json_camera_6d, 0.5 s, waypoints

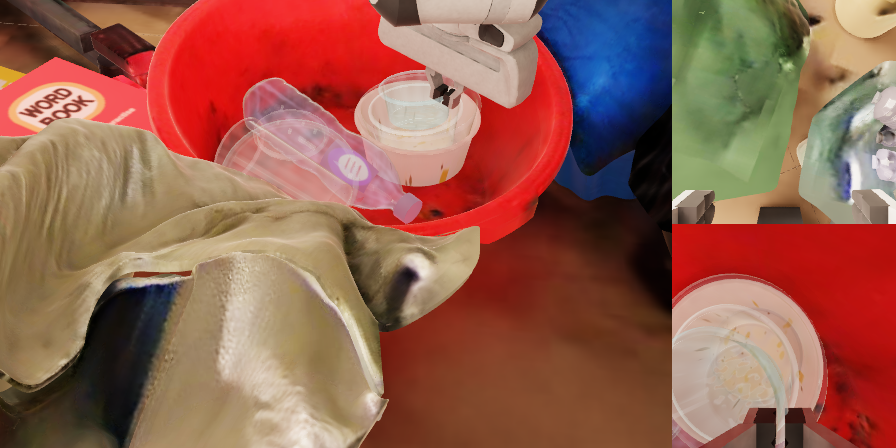R 133 -158 1094, -8 72 69, 76 49 -43, 5. L -399 430 -3, -3 71 71, 51 -60 62, 77. Camera 781, 1 -74 -68
{"right": {"position": [0.133, -0.158, 1.094], "rotation": [0.645, -0.493, 0.584, 0.760, 0.491, -0.426], "gripper": 0.005}, "left": {"position": [-0.399, 0.430, -0.003], "rotation": [-0.861, -0.377, 0.341, 0.508, -0.599, 0.619], "gripper": 0.077}}

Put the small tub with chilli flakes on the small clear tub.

{"right": {"position": [0.131, -0.150, 1.109], "rotation": [0.706, -0.474, 0.527, 0.706, 0.534, -0.465], "gripper": 0.002}, "left": {"position": [-0.399, 0.430, -0.003], "rotation": [-0.861, -0.377, 0.342, 0.508, -0.599, 0.619], "gripper": 0.078}}
